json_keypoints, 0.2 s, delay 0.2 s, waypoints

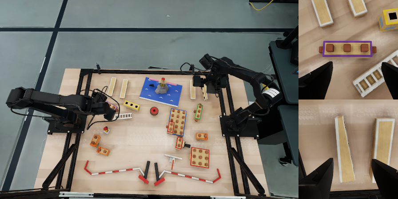R 220 -309 92, 5 2 -100, 3 100 2, 44. L 73 274 100, 44 -24 -87, -47 -88 0, 59. Camera -307 13 1034, 42 1 -91, 2 -100 0
{"right": {"points": [215.0, -311.5, 211.6, 219.5, -340.7, 91.0, 221.4, -276.8, 92.5]}, "left": {"points": [20.8, 302.6, 203.8, 54.6, 239.4, 99.7, 92.1, 309.2, 99.6]}}

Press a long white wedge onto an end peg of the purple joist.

{"right": {"points": [218.4, -313.9, 203.0, 221.8, -344.0, 82.6, 222.7, -280.3, 83.5]}, "left": {"points": [23.7, 302.0, 199.3, 57.2, 239.2, 94.9, 95.0, 308.8, 95.2]}}
